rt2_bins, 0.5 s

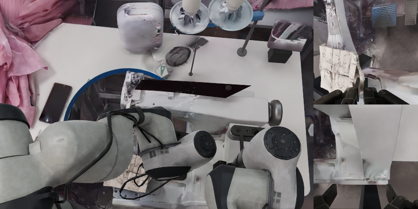R 337 -168 235, 0 0 -100, 33 -94 0, 87. L 274 62 83, -16 31 -94, 31 -89 -34, 9. Camera 91 -32 1200, 33 15 -93, 42 -91 0

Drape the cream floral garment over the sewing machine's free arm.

0 128 128 128 128 128 128 0 133 118 122 126 127 128 254
